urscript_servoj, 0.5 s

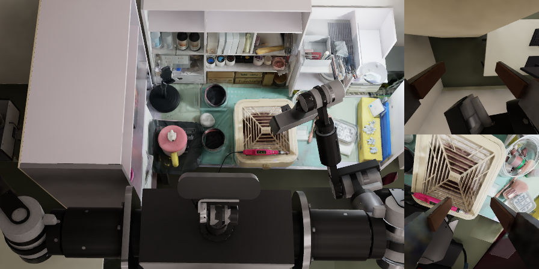R joints 132 -91 -106 -100 14 133 0, 414 -243 172, 11 3 -99, 40 -92 2, 59. L joints 16 45 -62 -114 76 -141 -158, 259 544 419, -2 0 -100, -100 2 2, 74. Camera -198 29 1830, 33 0 -94, 1 -100 0
servoj([2.2977, -1.5869, -1.8569, -1.7532, 0.2443, 2.3281, 0.0015]) # right
rq_move(52) # right
servoj([0.2812, 0.7832, -1.0869, -1.9960, 1.3318, -2.4567, -2.7643]) # left
rq_move(0) # left

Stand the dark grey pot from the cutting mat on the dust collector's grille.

servoj([2.4623, -1.8387, -2.0133, -1.3558, 0.2232, 2.2175, -0.0626]) # right
rq_move(133) # right
